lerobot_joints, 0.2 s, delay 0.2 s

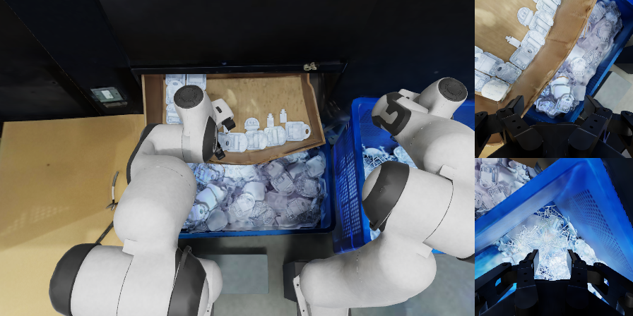R joints 2 7 -31 -135 6 148 -132, 475 -484 606, 12 -6 -99, 79 -60 14, 40. L joints 1 -16 -11 -152 -11 140 11, 414 139 640, 5 -8 -100, -84 -54 0, 85. Camera 3 51 1622, 35 1 -94, 0 -100 -1
{"right_j1.pos": 2.1, "right_j2.pos": 7.0, "right_j3.pos": -31.1, "right_j4.pos": -134.8, "right_j5.pos": 6.4, "right_j6.pos": 148.4, "right_j7.pos": -131.7, "right_grip.pos": 47, "left_j1.pos": 0.6, "left_j2.pos": -15.8, "left_j3.pos": -10.6, "left_j4.pos": -152.3, "left_j5.pos": -11.0, "left_j6.pos": 140.1, "left_j7.pos": 10.8, "left_grip.pos": 100}

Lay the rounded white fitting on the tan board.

{"right_j1.pos": 2.1, "right_j2.pos": 7.0, "right_j3.pos": -31.1, "right_j4.pos": -134.8, "right_j5.pos": 6.4, "right_j6.pos": 148.4, "right_j7.pos": -131.7, "right_grip.pos": 47, "left_j1.pos": -0.9, "left_j2.pos": 12.2, "left_j3.pos": -14.2, "left_j4.pos": -139.9, "left_j5.pos": -9.8, "left_j6.pos": 159.5, "left_j7.pos": -23.4, "left_grip.pos": 93}
